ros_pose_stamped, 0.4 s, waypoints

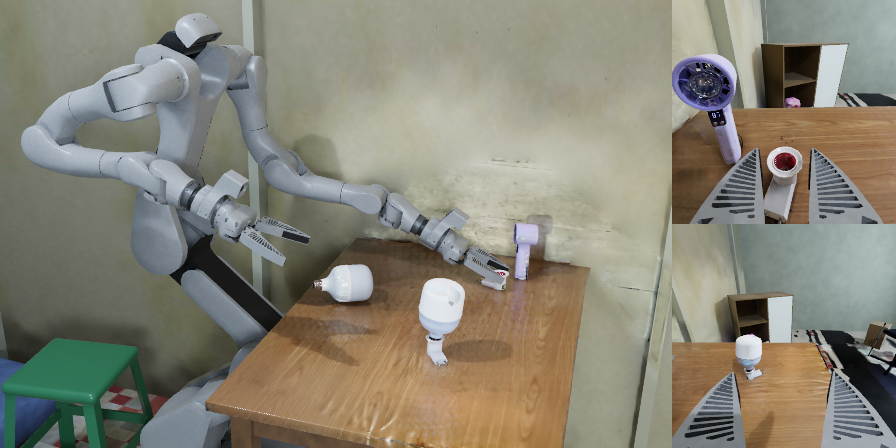R 357 -264 270, 93 -1 -36, -1 -100 1, 119. L 728 284 43, 90 -2 -43, -3 -100 -1, 65. Camera 961 -1668 885, -32 88 -34, 94 34 0
right_pose: {position: {x: 0.3570, y: -0.2638, z: 0.2702}, orientation: {x: 0.823, y: 0.002, z: 0.568, w: 0.007}}
right_gripper: {position: 0.1189}
left_pose: {position: {x: 0.7280, y: 0.2842, z: 0.0434}, orientation: {x: 0.845, y: -0.013, z: 0.535, w: 0.004}}
left_gripper: {position: 0.0647}

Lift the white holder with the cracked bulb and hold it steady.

right_gripper: {position: 0.1187}
left_pose: {position: {x: 0.6992, y: 0.2847, z: 0.0623}, orientation: {x: 0.845, y: -0.014, z: 0.534, w: 0.005}}
left_gripper: {position: 0.0663}
